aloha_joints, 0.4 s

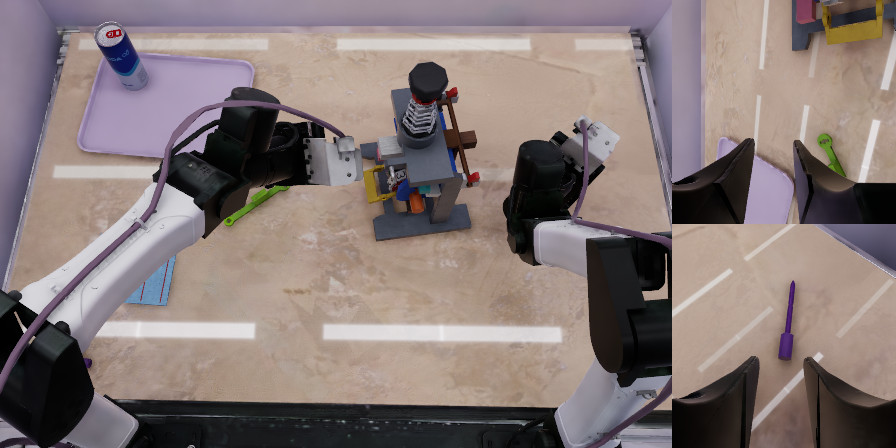R joints 7 109 48 35 46 21, 447 -370 53, 68 -65 -33, -70 -72 -1, 36. L joints -31 97 76 -19 12 60, 415 61 172, 55 -55 -63, -80 -12 -58, 30. Camera 1 -10 907, 37 3 -93, 2 -100 -2
[-0.537, 1.698, 1.331, -0.327, 0.218, 1.040, 0.35, 0.119, 1.910, 0.836, 0.606, 0.810, 0.369, 0.42]

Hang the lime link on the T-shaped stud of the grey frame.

[-0.510, 1.887, 1.597, -0.753, 0.111, 0.820, 0.39, 0.108, 1.935, 0.865, 0.603, 0.830, 0.369, 0.42]
